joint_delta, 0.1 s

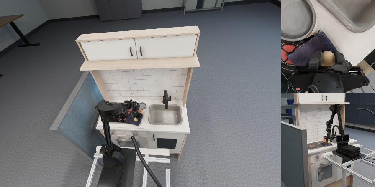R joints -14 20 27 2 43 -147, 289 -78 33, 2 -2 -100, -74 -67 0, 30. Camera -194 -258 829, 66 18 -73, 13 -98 -12

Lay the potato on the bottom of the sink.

R500500501501498500482
